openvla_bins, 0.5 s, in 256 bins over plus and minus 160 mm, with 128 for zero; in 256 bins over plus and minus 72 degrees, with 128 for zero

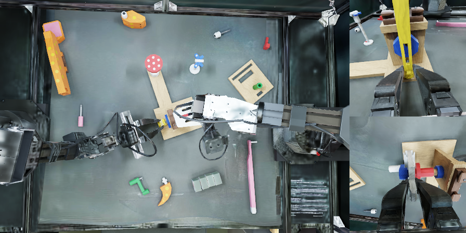R 65 -14 744, -5 5 100, -95 29 -6, 10. L -50 26 804, 90 -30 32, 31 95 1, 15. Camera 846, 6 -5 -100

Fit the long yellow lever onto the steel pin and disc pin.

131 126 128 128 129 129 0 128 130 131 129 127 129 0
